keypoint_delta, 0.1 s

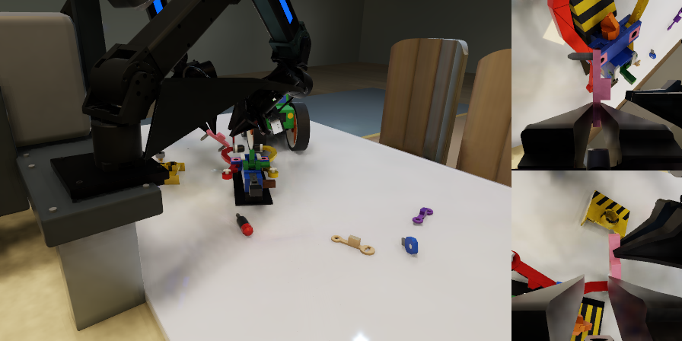R -56 242 864, -68 72 15, -26 -43 86, 21. L -108 258 891, 47 59 -66, 76 -65 -3, 8. Camera 383, 0 37 93, 100 0 0

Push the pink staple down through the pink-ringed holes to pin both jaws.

R500500500501502496499498504 L503506496491495491506488494
